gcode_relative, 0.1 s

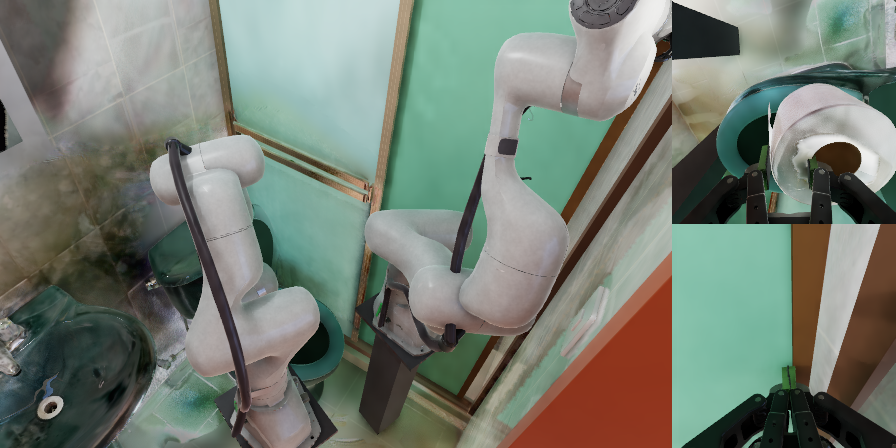R -190 -468 832, 5 -94 -35, -100 -6 0, 0. L 283 95 -133, -8 -3 -100, 99 7 -9, 40. Camera -431 428 1137, 51 -46 -73, -63 -78 5

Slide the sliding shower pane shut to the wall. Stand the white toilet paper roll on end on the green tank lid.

T1 G91 G1 X-5.2 Y-1.9 Z-0.2
T2 G91 G1 X0.0 Y0.0 Z0.0 A0.0 B0.0 C0.0 S17.6
